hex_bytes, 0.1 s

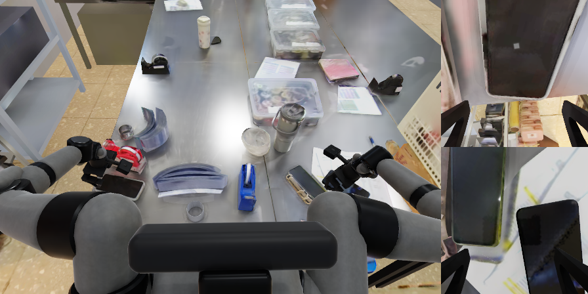R 429 784 515, -16 96 24, 79 -2 61, 82. L -414 794 536, -17 98 3, -14 0 -99, 89. Camera 851, 2 76 65, 100 -2 0

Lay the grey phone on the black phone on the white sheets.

8207D47F37F381782718F80080080080080080000D
